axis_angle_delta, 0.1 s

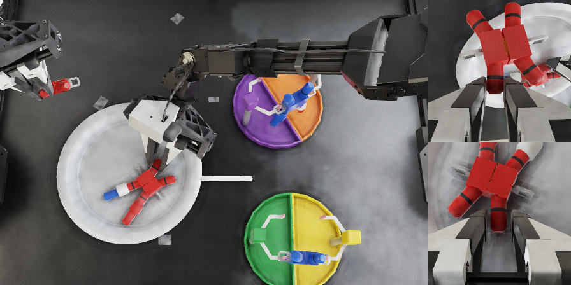R 31 102 21, -60 36 -72, 51 86 1, 19. L 118 270 146, -26 -26 -93, 29 -94 19, 13. Camera -160 2 802, 28 0 -96, 0 -100 0

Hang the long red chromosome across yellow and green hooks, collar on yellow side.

right gripper: 1.9
left position: 1.1 -1.5 -0.1; rotation: -0.52 0.81 0.26 11.5; gripper: 0.0
